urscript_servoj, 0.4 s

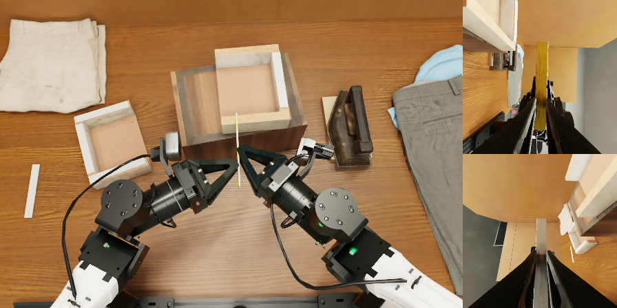R joints 44 57 27 29 -1 90, 257 1 289, 71 71 -2, -1 -2 -100, 17. L joints -27 51 26 24 35 -90, 234 25 289, 46 -89 -1, 2 0 100, 17. Camera 27 23 907, 35 0 -94, -2 -100 -1
servoj([0.7594, 1.0033, 0.4686, 0.5142, -0.0199, 1.5688]) # right
rq_move(209) # right
servoj([-0.4671, 0.8903, 0.4518, 0.4150, 0.6185, -1.5677]) # left
rq_move(210) # left

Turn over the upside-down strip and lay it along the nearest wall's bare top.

servoj([0.7594, 1.0033, 0.4686, 0.5120, -0.0185, 1.5720]) # right
rq_move(233) # right
servoj([-0.4671, 0.8920, 0.4518, 0.4150, 0.6189, -1.5673]) # left
rq_move(223) # left
